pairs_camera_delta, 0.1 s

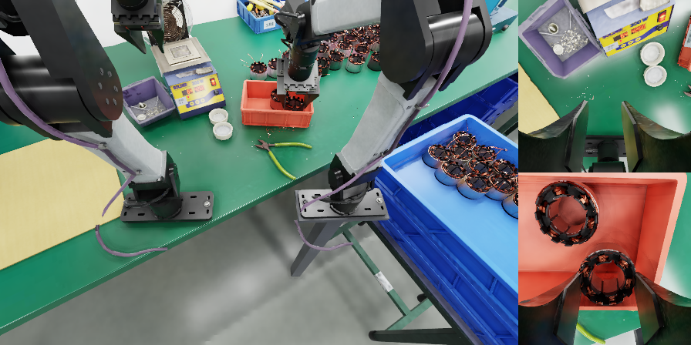R 98 -196 701, -1 23 97, 100 2 0, 54. L -226 -269 528, -5 8 100, 100 -3 5, 34. Camera 544, 2 -54 -84

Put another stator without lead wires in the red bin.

R: position x=-3 y=+8 z=+17 rotation rx=-0.6 ry=-0.2 rz=+0.0 grip=-40 | L: position x=+0 y=+0 z=+0 grip=+1
